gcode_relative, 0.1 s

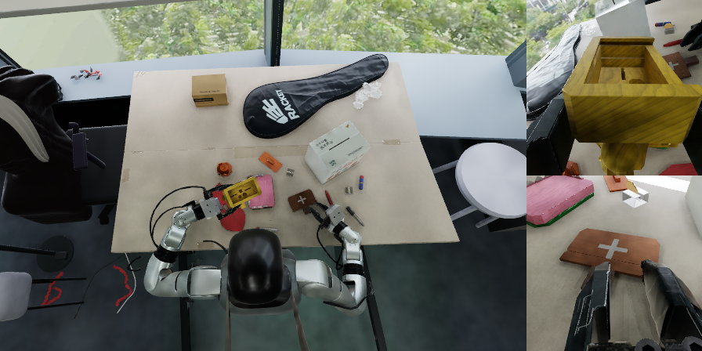R 228 -208 31, 74 60 -30, 61 -79 -5, 24. L 250 66 163, 42 -89 -18, -87 -34 -35, 62. Camera 3 -15 1039, 33 -2 -94, -6 -100 0

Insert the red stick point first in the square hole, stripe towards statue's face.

T1 G91 G1 X-12.6 Y-16.0 Z-1.5 A-0.4 B0.9 C-3.8 S25.0
T2 G91 G1 X0.0 Y0.0 Z0.0 A0.0 B0.0 C0.0 S21.2
